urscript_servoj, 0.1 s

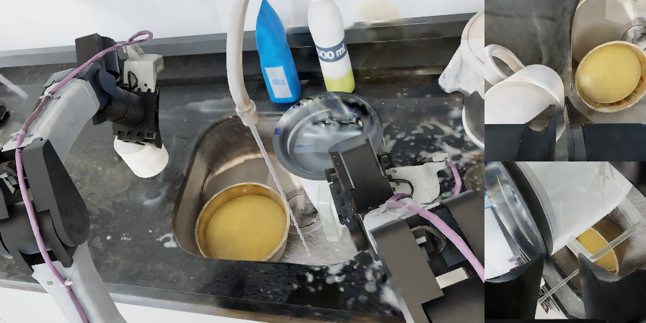R joints 29 97 43 14 6 95, 376 -8 70, 72 27 -64, -60 -21 -77, 40. L joints 15 113 93 -44 8 18, 436 336 112, 46 -1 -89, -7 -100 -2, 7. Camera -124 -194 847, 53 36 -77, 21 -93 -29
servoj([0.4993, 1.6945, 0.7501, 0.2487, 0.1097, 1.6665]) # right
rq_move(139) # right
servoj([0.2688, 1.9677, 1.6269, -0.7766, 0.1342, 0.3078]) # left
rq_move(233) # left

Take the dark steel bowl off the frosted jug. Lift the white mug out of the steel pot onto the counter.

servoj([0.4979, 1.6952, 0.7748, 0.2490, 0.1110, 1.6623]) # right
rq_move(137) # right
servoj([0.3574, 2.0877, 1.7982, -0.8499, 0.2240, 0.4339]) # left
rq_move(255) # left
